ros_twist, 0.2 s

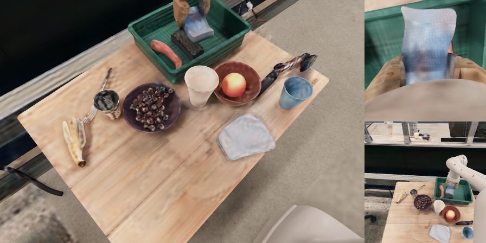R 689 -261 144, 1 0 -100, 37 93 0, 58. Camera 336 192 616, 30 -35 -89, -76 -65 0

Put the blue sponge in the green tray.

twist: {linear: {x: 0.044, y: -0.252, z: -0.081}, angular: {x: -0.01, y: 0.02, z: 0.53}}
gripper: {position: 0.017}
